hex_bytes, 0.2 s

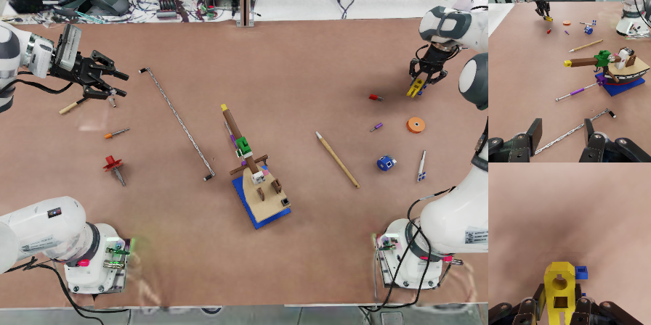R 694 995 694, -6 96 -28, 79 -13 -59, 33. L -349 696 487, 77 63 2, 3 0 -100, 48. Camera 1042, -1 94 34, 100 1 0

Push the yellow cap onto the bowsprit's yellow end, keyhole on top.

8158347F38727AA9A0FEF8008008008008008006F8
